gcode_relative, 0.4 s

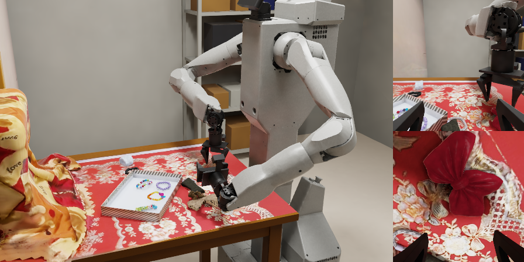R 327 66 80, 0 0 -100, -77 64 0, 69. L 440 258 174, 0 -97 25, -100 0 0, 75. Camera 1008 1700 875, -32 -88 -34, -94 34 0

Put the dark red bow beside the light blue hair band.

T1 G91 G1 X-6.5 Y4.5 Z0.0 A0.1 B-0.1 C0.8 S69.7
T2 G91 G1 X0.0 Y0.0 Z0.0 A0.0 B0.0 C0.0 S75.3
